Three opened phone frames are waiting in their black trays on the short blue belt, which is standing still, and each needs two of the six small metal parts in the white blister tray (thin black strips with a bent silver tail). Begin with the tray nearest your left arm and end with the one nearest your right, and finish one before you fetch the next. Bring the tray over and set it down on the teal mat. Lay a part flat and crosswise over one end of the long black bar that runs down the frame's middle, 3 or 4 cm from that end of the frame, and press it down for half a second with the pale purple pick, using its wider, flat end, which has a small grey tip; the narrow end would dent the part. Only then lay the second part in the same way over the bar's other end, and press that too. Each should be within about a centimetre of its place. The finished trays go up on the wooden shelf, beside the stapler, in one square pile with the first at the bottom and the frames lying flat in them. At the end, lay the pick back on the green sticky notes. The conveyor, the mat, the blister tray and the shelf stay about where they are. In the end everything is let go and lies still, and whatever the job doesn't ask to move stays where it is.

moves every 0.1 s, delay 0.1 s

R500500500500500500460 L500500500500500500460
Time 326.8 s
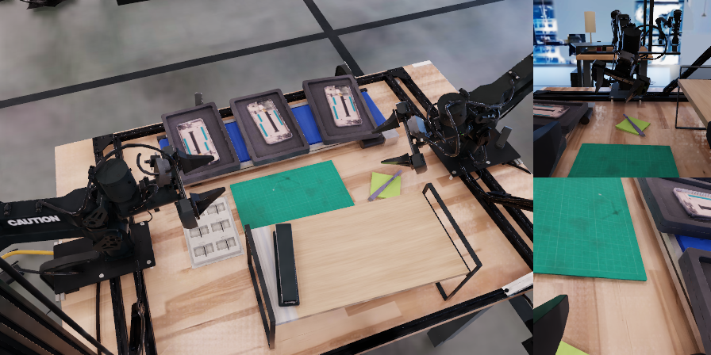C553 R570698424410544498484471594080 L477666379593496535535501406080

R500499500500500500460 L500500500500500500460
R500500500500500500460 L500500500500500500460
R500500500500500500474 L500500500500500500471
R500500500500500500486 L500500500500500500483
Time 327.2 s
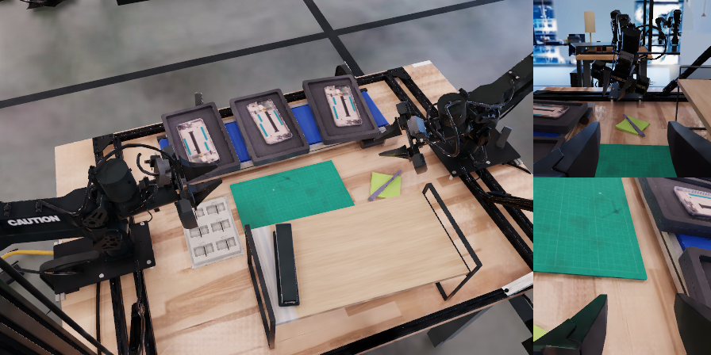C553 R570698424410544498484471594032 L477666379594496535535501406030

R500500500500500500495 L500501500500500500494
hold
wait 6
L500500502499499501500
L499502507497497503500
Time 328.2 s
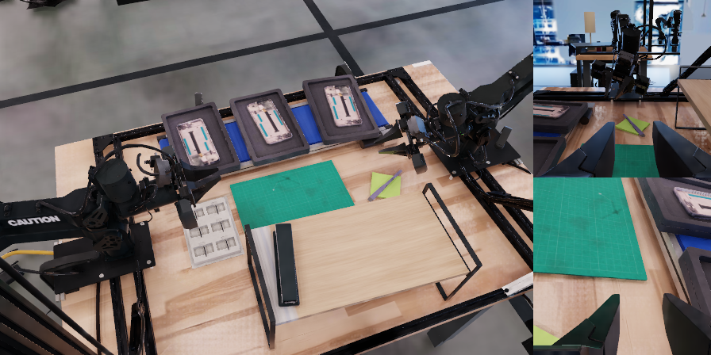C553 R570698424410544498484471594023 L477666379593496535535501406019

L498504514495493505500
L497507521492489507500
L496508527489486509500
L493511533486483511500
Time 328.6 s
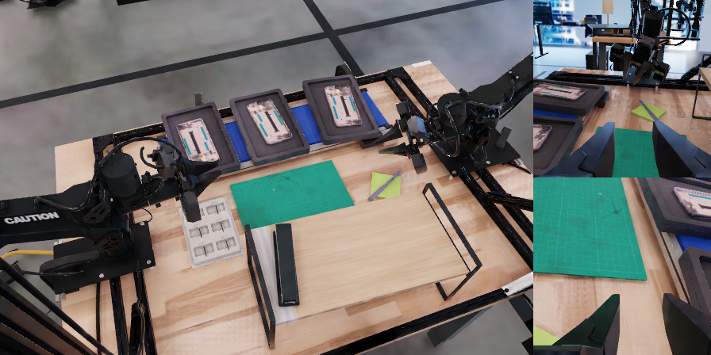C553 R570698424410544498484471594023 L476668386589506545545497411019

L490512537484480511500
L486514540482477511500
L482516542481474511500
L479518543481472511500
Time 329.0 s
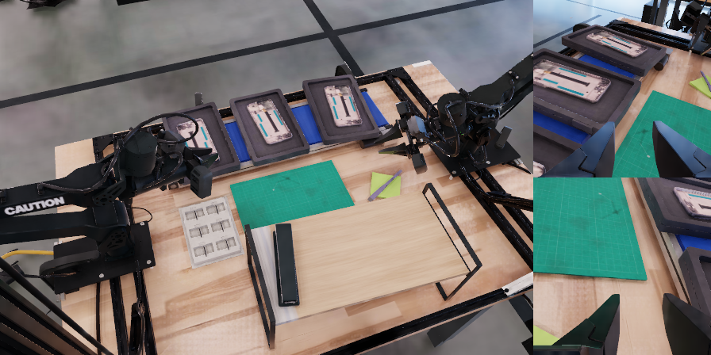C553 R570698424410544498484471594023 L471674401570532564570488430019

L475519544481470510500
L471519542481470509500
L468520539482469508500
L466520536483469507500
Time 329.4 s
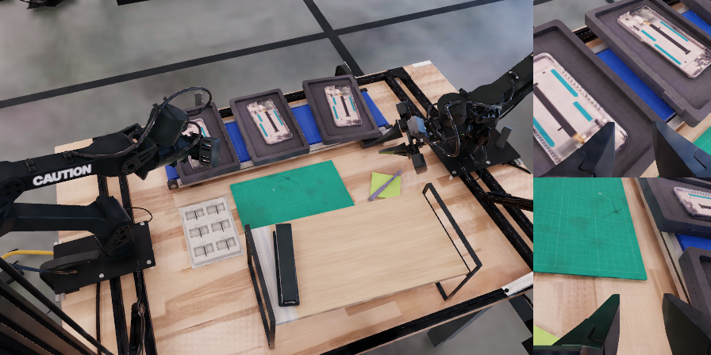C553 R570698424410544498484471594023 L460683418533560573594487468019

L465520533484471506500
L465520528485473506500
L467519523488475505500
L471517518490478504500
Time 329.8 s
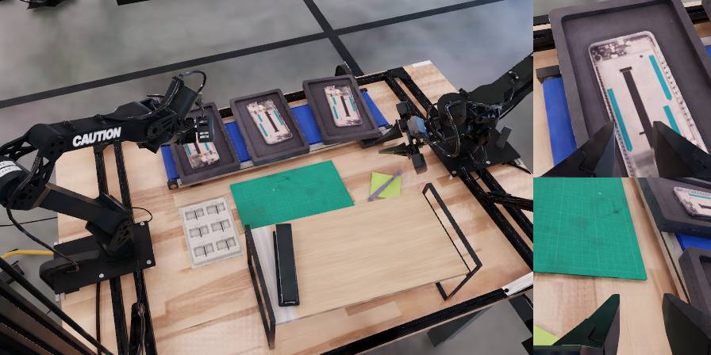C553 R570698424410544498484471594023 L446691430499577564599493510019

L475514514492482504500
L481510510494487503500
L489506506496493501500
L495503502498497500500
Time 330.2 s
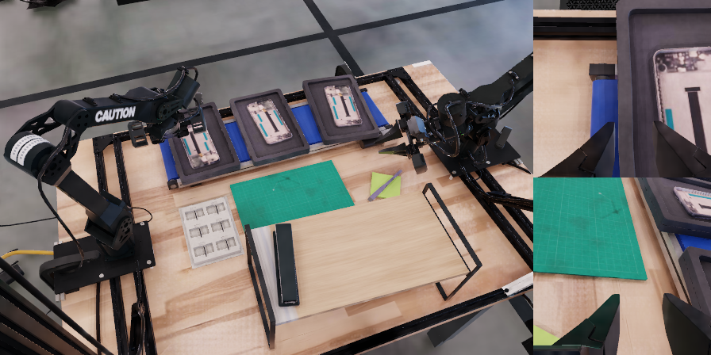C553 R570698424410544498484471594023 L437696435481582554595500532019

hold
hold
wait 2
L500505501
L500511501
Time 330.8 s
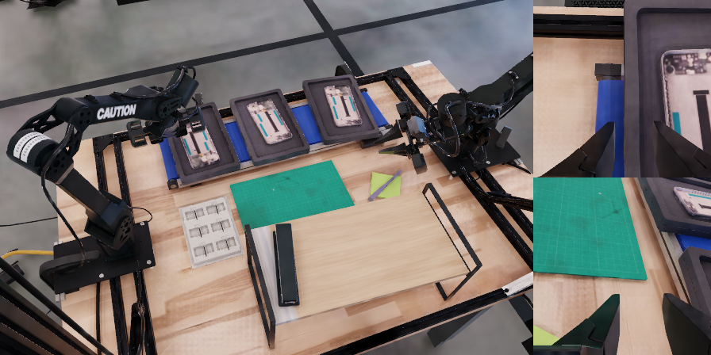C553 R570698424410544498484471594023 L436697435480583552594501534019

L500514501
L500515501
L499514502
L499515502501500500500
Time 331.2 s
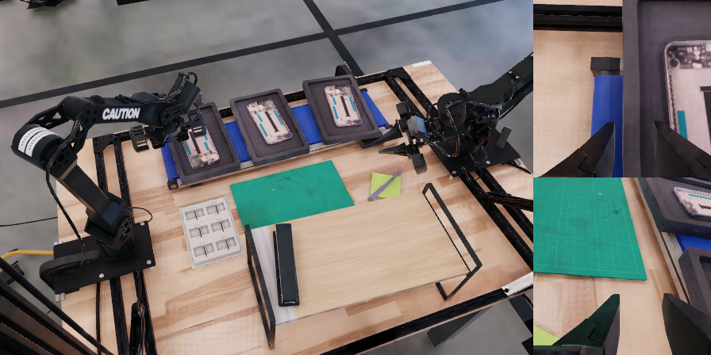C553 R570698424410544498484471594023 L436702436480583552594501534019

L500515501
L500514501
L500510501
L500507501
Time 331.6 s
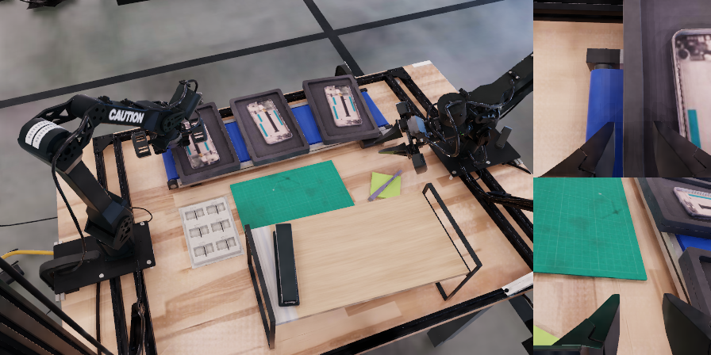C553 R570698424410544498484471594023 L436708436480583553594500534019

L500504500
L499503500
L500501500
hold
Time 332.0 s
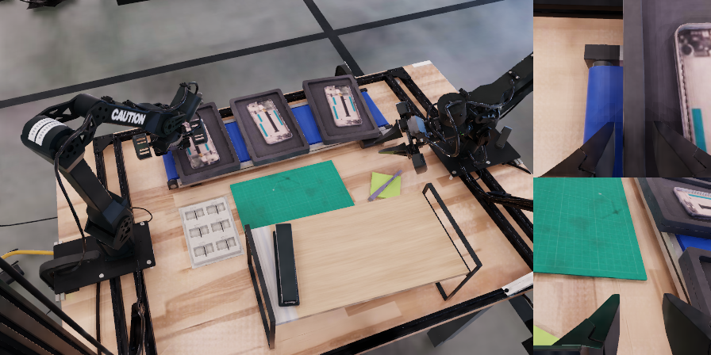C553 R570698424410544498484471594023 L436709436480583553594500534019

L500501499500500500481
L500500500500500500481
L500500500500500500490
L500500500500500500490
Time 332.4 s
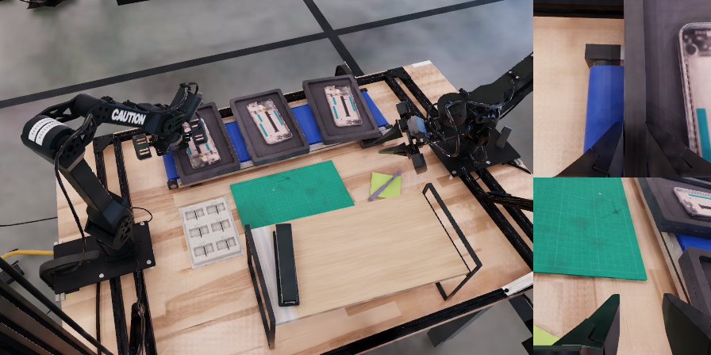C553 R570698424410544498484471594023 L436709436480582553594501534011

L500501500500500500490
L500497500
L500492500
L500487500
L500485500
L501483502
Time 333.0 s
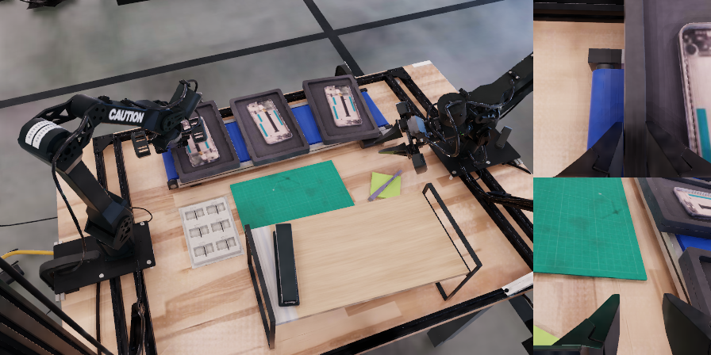C553 R570698424410544498484471594023 L436706436480583553594501534011

L501484501
L500489501
L501489500
L501487500
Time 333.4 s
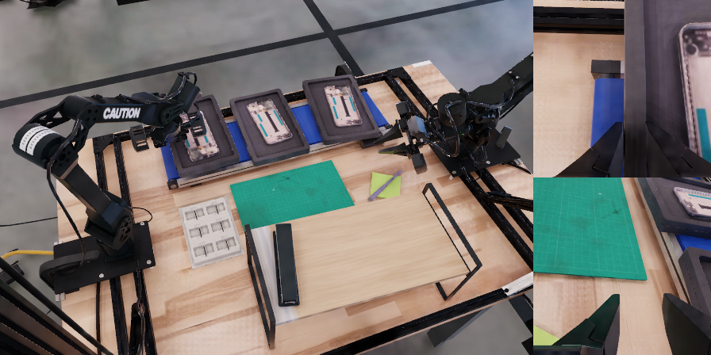C553 R570698424410544498484471594023 L436701436480583553594501534011

L500484501
L500484501
L500488501
L500495500
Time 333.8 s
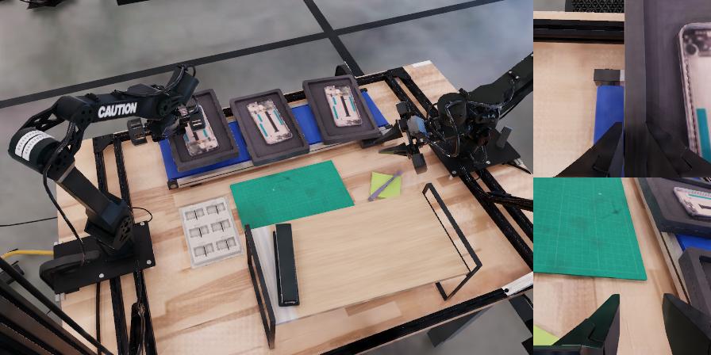C553 R570698424410544498484471594023 L436696436480583553594501534011

hold
hold
hold
L504500501500502500490
L514501502499508500490
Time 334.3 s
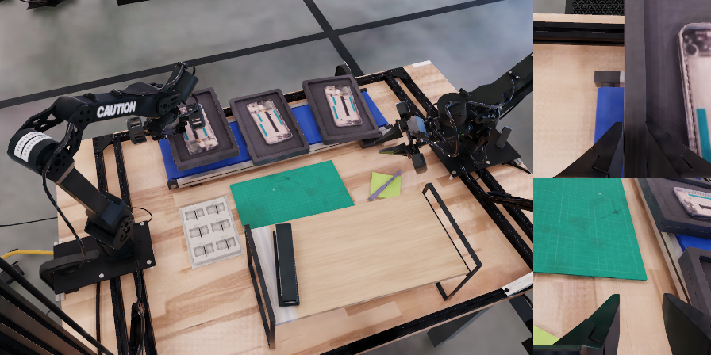C553 R570698424410544498484471594023 L436695437480583553594501534011

L528503503497516500490
L541503503496524500490
L553504502496530500490
L562505498496535500490
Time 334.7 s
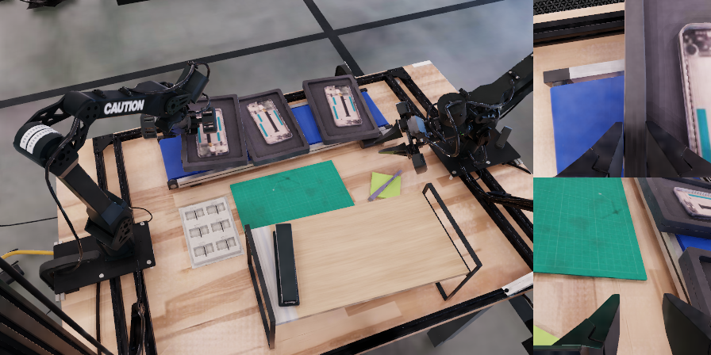C553 R570698424410544498484471594023 L449697437494585552600502510011

L569505493497539500490
L573504487498542499490
L574505481499544499490
L572504476501544498490
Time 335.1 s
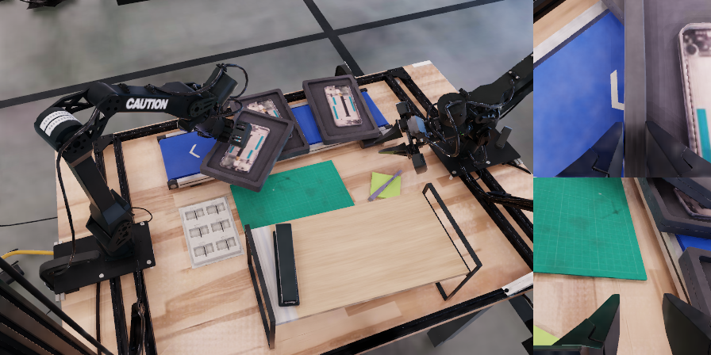C553 R570698424410544498484471594023 L476699434522587544590500456011

L568503470502542498490
L561502469503538497490
L553502469504534497490
L543502472503529497490
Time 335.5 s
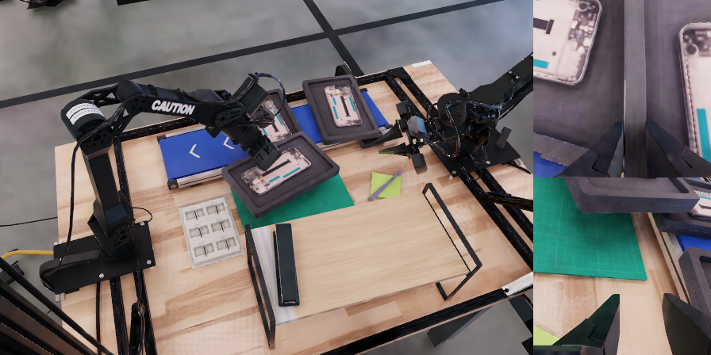C553 R570698424410544498484471594023 L502700422546585527552499415011

L531501478503521497490
L518501486502513498490
L507501494500505499490
hold
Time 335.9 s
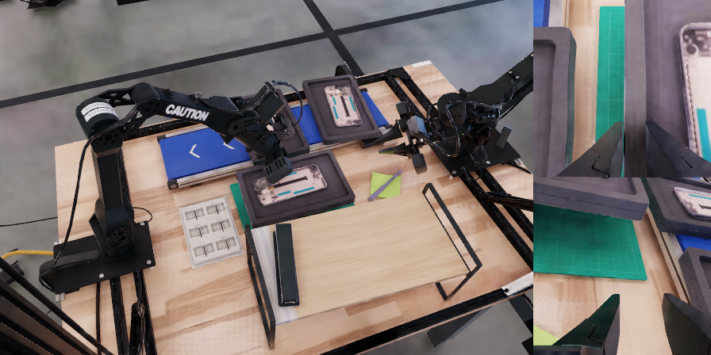C553 R570698424410544498484471594023 L513701414555582516528500404011

hold
hold
hold
L499506500
L499513500
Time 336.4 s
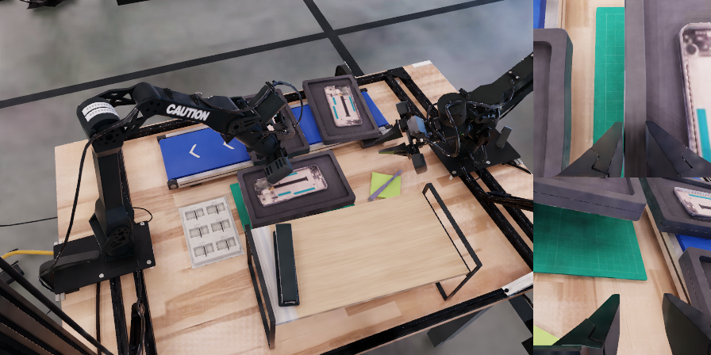C553 R570698424410544498484471594023 L513701414555582516528500404011

L499516500
L500514500500499500490
L500514500
L499515500
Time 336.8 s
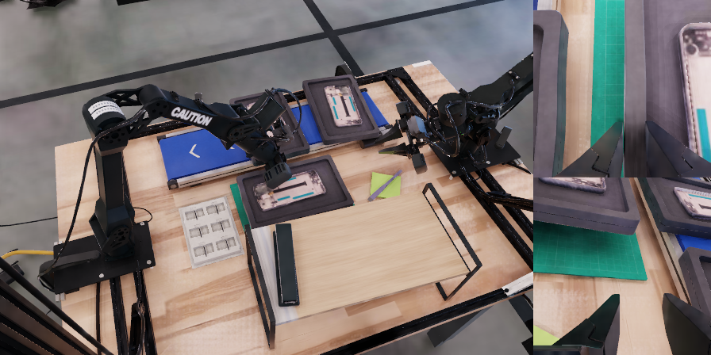C553 R570698424410544498484471594023 L513707414555582516528500404011

L499515500
L500514501
L500515501
L500514501500499500490
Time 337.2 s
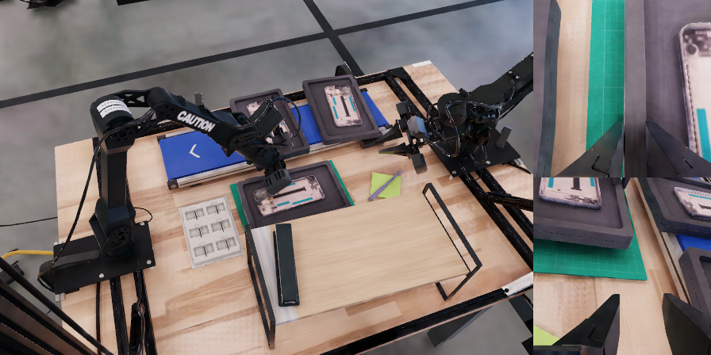C553 R570698424410544498484471594023 L513713414555582516529500404011

L499509500
L499505500
L499504500
L500504500
